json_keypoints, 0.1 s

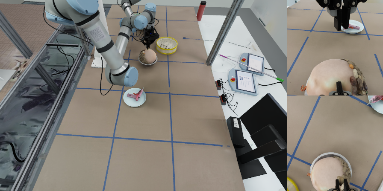R 396 -97 233, -4 5 -100, -90 -44 1, 13. L 391 -3 146, 5 -71 -71, -100 -7 0, 0. Camera 422 -1139 995, -3 58 -82, 100 6 0
{"right": {"points": [400.2, -102.3, 352.3, 410.6, -89.7, 232.3, 380.9, -104.1, 232.8]}, "left": {"points": [384.9, 81.6, 231.1, 381.5, -3.9, 146.3, 401.5, -2.4, 146.4]}}

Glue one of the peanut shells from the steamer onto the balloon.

{"right": {"points": [401.8, -62.7, 378.1, 404.7, -51.1, 258.3, 387.9, -62.0, 258.5]}}
